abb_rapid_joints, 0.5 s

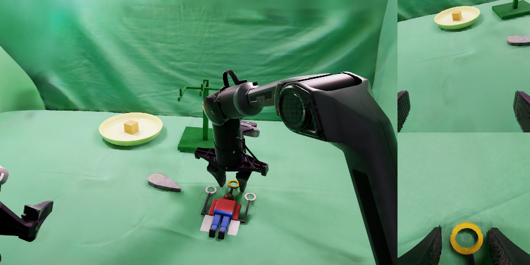R joints 34 125 -95 -16 56 61, 406 -71 24, 24 -11 -97, -32 -95 2, 43. L joints -10 -1 1 11 21 -4, 171 281 119, 94 -10 -32, -15 -98 -16, 100. Camera -273 -99 511, 87 14 -47, 16 -99 0
T_ROB_R: MoveAbsJ [34.0,125.3,-95.3,-15.7,55.8,61.4], vmax, fine, tool0;
T_ROB_R: g_MoveTo 43.0;
T_ROB_L: MoveAbsJ [-10.4,-0.9,1.0,10.7,21.3,-4.5], vmax, fine, tool0;
T_ROB_L: g_MoveTo 99.8;

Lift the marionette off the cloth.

T_ROB_R: MoveAbsJ [33.6,125.2,-94.9,-15.3,55.2,61.5], vmax, fine, tool0;
T_ROB_R: g_MoveTo 27.3;
